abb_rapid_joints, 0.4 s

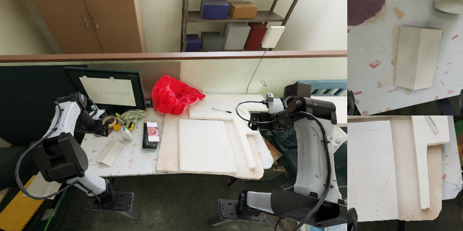R joints -12 76 97 -85 -6 -11, 269 -349 318, 46 1 -89, 0 -100 -1, 98. L joints 24 91 81 -75 4 32, 276 423 173, 11 -2 -99, -14 -99 1, 98. Camera -122 6 814, 65 3 -76, 6 -100 1
T_ROB_R: MoveAbsJ [-12.4,76.0,97.2,-84.6,-6.4,-10.7], vmax, fine, tool0;
T_ROB_R: g_MoveTo 98.2;
T_ROB_L: MoveAbsJ [24.0,91.1,81.1,-74.9,3.7,32.3], vmax, fine, tool0;
T_ROB_L: g_MoveTo 98.2;

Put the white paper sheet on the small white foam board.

T_ROB_L: MoveAbsJ [26.1,100.1,72.2,-63.3,-0.5,40.7], vmax, fine, tool0;
